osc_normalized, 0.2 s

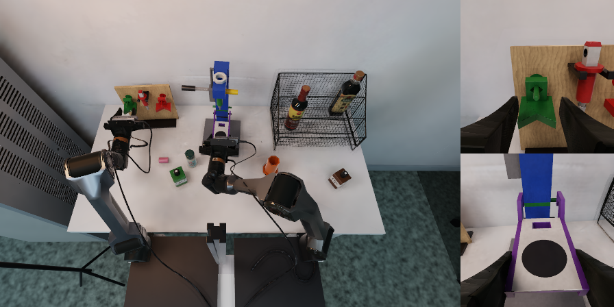R 374 21 150, 94 -7 -34, -7 -100 1, 65. L 480 388 172, 100 5 -4, 5 -100 -4, 43. Camera -110 0 965, 46 -2 -89, 0 -100 2

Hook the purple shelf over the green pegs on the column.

[0.000, -0.003, -0.002, 0.000, 0.000, 0.000, -0.03, 0.019, 0.005, -0.007, -0.033, -0.006, 0.010, 0.16]
